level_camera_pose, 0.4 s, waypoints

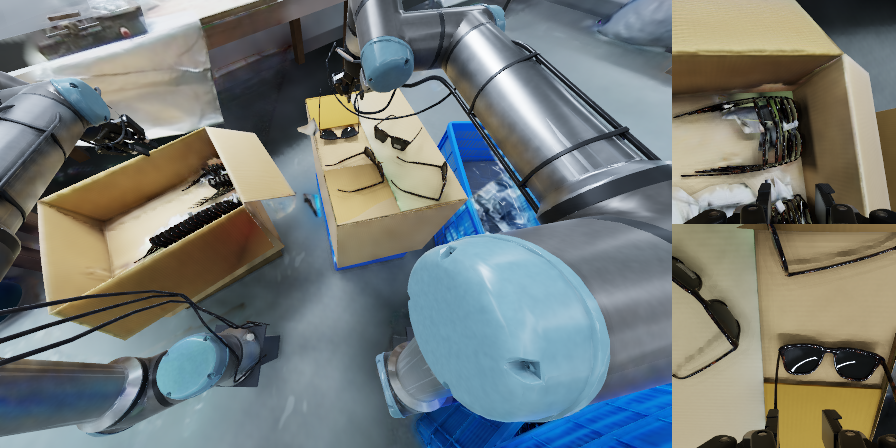R 54 371 603, -2 91 42, -97 8 -23, 34. L -565 455 488, 32 89 33, 83 -43 34, 34. Camera 1108, 0 89 45, 100 0 0
R513593401498591542403508477034 L359614372532589533583457534034

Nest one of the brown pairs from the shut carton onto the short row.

R517610410498591542401505484034
